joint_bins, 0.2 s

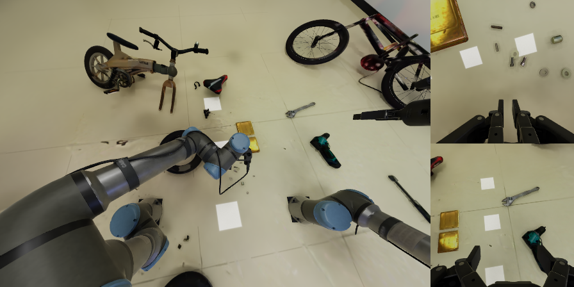R joints -73 -54 -111 -79 82 14, 370 -517 422, 48 -2 -87, 0 -100 2, 87. L joints -135 -103 -110 -57 92 52, 275 -11 94, 0 0 -100, -99 14 0, 17. Camera 105 87 807, 37 -3 -93, -1 -100 3

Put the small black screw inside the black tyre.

128 128 128 128 128 128 255 118 117 135 132 128 120 48
